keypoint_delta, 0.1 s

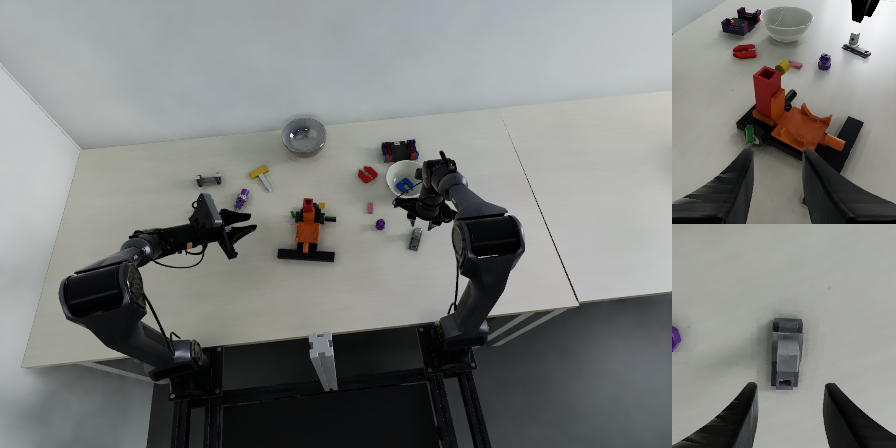R 219 908 489, 1 100 -1, 96 -2 -29, 37. L -232 835 453, 78 44 44, 47 5 -88, 29. Camera 998, -1 88 47, 100 1 0

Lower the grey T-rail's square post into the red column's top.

R502501503501500500493501503 L500500500502500496498500504
